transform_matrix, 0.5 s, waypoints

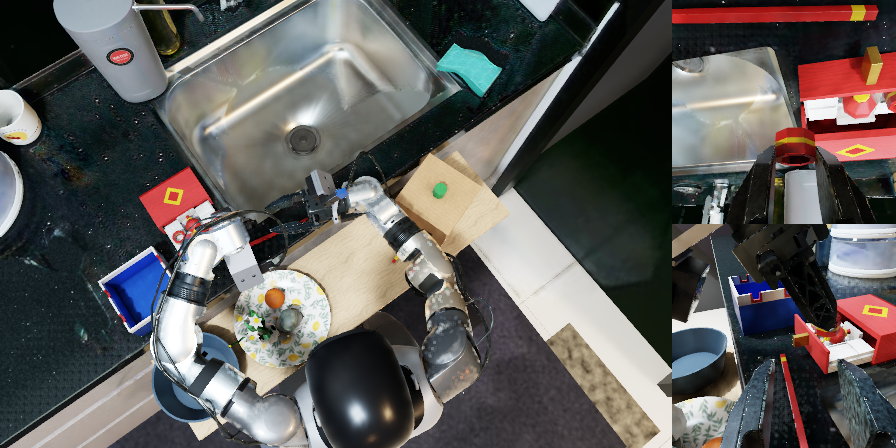R 346 46 93, 6 100 3, 100 -6 -2, 38. L 372 130 89, 49 7 -87, -10 99 2, 23. Camera 4 45 1070, 29 -10 -95, -33 -95 0
right matrix: 0.016 0.998 0.062 0.346 -0.034 -0.061 0.998 0.046 0.999 -0.018 0.033 0.093; gripper: 0.038
left matrix: -0.868 -0.101 0.486 0.372 -0.078 0.995 0.067 0.130 -0.490 0.020 -0.872 0.089; gripper: 0.023

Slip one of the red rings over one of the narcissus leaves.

right matrix: 0.018 0.998 0.064 0.346 -0.042 -0.063 0.997 0.046 0.999 -0.020 0.041 0.093
left matrix: -0.873 0.012 0.487 0.354 0.014 1.000 0.000 0.109 -0.487 0.007 -0.873 0.105; gripper: 0.000
